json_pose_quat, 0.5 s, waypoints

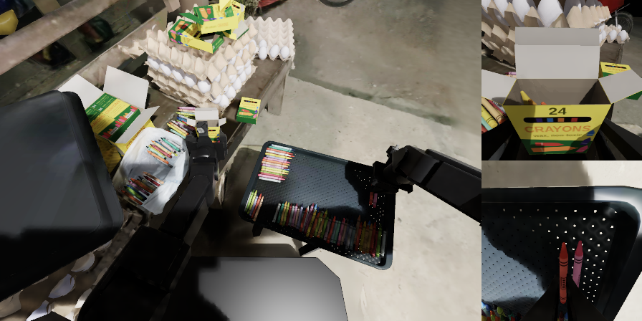R 482 -397 -23, -4 6 -100, -37 -93 -4, 7. L 634 124 56, 97 4 -24, 4 -100 0, 70. Base. Camera 219 24 596, 50 0 -86, 1 -100 1
{"right": {"position": [0.482, -0.397, -0.023], "rotation": [0.025, -0.982, 0.187, 0.025], "gripper": 0.007}, "left": {"position": [0.634, 0.124, 0.056], "rotation": [0.011, -0.786, -0.017, -0.618], "gripper": 0.070}, "base": [0.000, 0.000, 0.000]}

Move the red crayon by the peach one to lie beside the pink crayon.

{"right": {"position": [0.482, -0.396, -0.023], "rotation": [0.027, -0.982, 0.187, 0.026], "gripper": 0.022}, "left": {"rotation": [0.011, -0.787, -0.017, -0.617], "gripper": 0.064}}
